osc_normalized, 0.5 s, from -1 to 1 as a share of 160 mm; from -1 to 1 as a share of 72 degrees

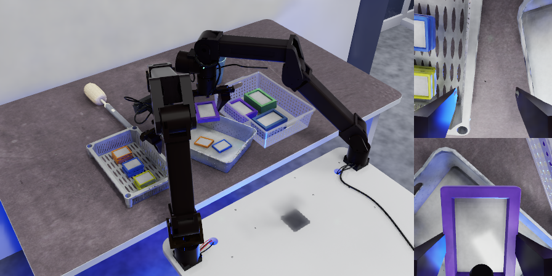R 369 -8 96, 6 -4 -100, -44 -90 1, 66. L 308 170 84, -1 -3 -100, 14 -99 3, 63. Camera -592 658 955, 63 -44 -64, -57 -82 0

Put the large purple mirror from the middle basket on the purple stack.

[0.083, -0.814, -0.001, 0.058, -0.042, 0.275, -0.33, 0.152, -0.701, 0.075, 0.011, 0.017, 0.171, -0.23]
